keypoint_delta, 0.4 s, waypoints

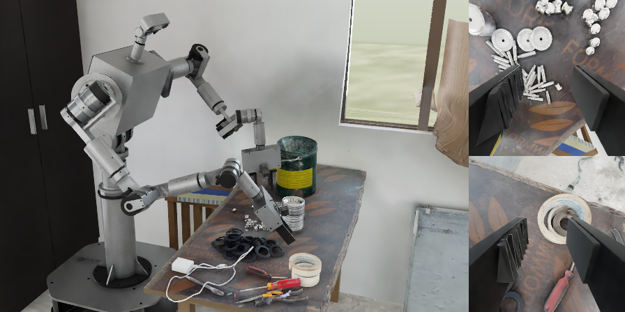R 169 799 1460, 60 80 4, 5 1 -100, 40. L 112 814 1867, 8 100 -1, -96 7 -27, 50. Camera 928, 0 34 94, 100 0 0

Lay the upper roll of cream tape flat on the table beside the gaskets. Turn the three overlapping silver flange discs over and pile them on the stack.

R524533513510491498513490507 L524561452497502515511498490
